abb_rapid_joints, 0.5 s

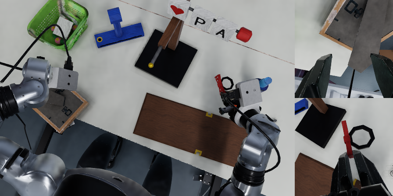R joints -40 -49 0 0 16 63 57, 351 -173 105, 51 56 -66, 62 -77 -17, 7. L joints -126 96 -127 -35 -7 62 -76, 198 295 107, -2 33 -95, -95 -30 -8, 49. Camera 133 -37 833, 18 7 -98, 37 -93 0
T_ROB_R: MoveAbsJ [-40.2,-48.9,0.1,-0.5,16.1,63.0,56.6], vmax, fine, tool0;
T_ROB_R: g_MoveTo 6.6;
T_ROB_L: MoveAbsJ [-126.4,96.3,-126.7,-35.4,-7.1,61.5,-76.2], vmax, fine, tool0;
T_ROB_L: g_MoveTo 49.3;

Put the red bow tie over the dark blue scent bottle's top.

T_ROB_R: MoveAbsJ [-48.9,-60.0,1.7,9.7,15.6,57.4,66.2], vmax, fine, tool0;
T_ROB_R: g_MoveTo 0.0;
T_ROB_L: MoveAbsJ [-114.1,88.7,-108.6,-28.2,-31.3,72.2,-50.3], vmax, fine, tool0;
T_ROB_L: g_MoveTo 45.3;
